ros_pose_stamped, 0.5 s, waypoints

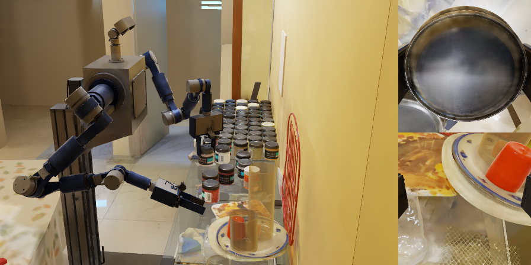R 386 -396 81, 93 0 -38, 11 -96 27, 86. L 360 92 86, -1 -1 -100, -76 -65 1, 70. Camera 520 -1712 836, -10 93 -34, 99 11 0
right_pose: {position: {x: 0.3857, y: -0.3962, z: 0.0813}, orientation: {x: 0.821, y: 0.120, z: 0.552, w: 0.081}}
right_gripper: {position: 0.0860}
left_pose: {position: {x: 0.3604, y: 0.0925, z: 0.0857}, orientation: {x: 0.907, y: -0.420, z: -0.003, w: 0.004}}
left_gripper: {position: 0.0703}

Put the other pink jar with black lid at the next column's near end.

right_pose: {position: {x: 0.3856, y: -0.3961, z: 0.0813}, orientation: {x: 0.821, y: 0.120, z: 0.552, w: 0.080}}
left_pose: {position: {x: 0.3604, y: 0.0979, z: 0.0662}, orientation: {x: 0.909, y: -0.417, z: -0.005, w: 0.000}}
left_gripper: {position: 0.0525}
